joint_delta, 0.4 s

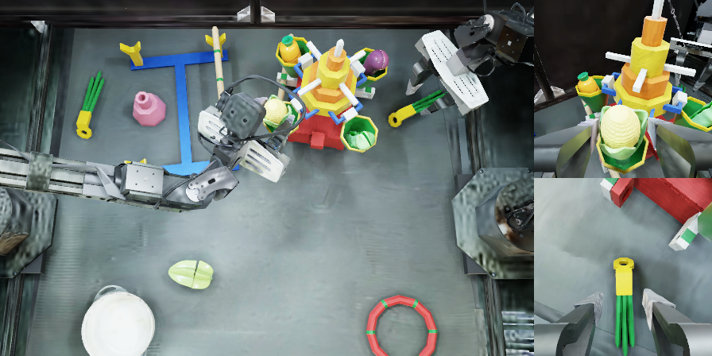R joints -68 -5 41 20 57 74, 222 -306 71, -12 23 -96, 89 46 0, 37. L joints -1 15 18 88 48 -118, 155 -38 178, 74 -57 -37, -59 -80 5, 44. Camera -151 -21 908, 26 0 -97, 0 -100 0

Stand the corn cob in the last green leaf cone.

R500500500500500500499 L507533496520499486456
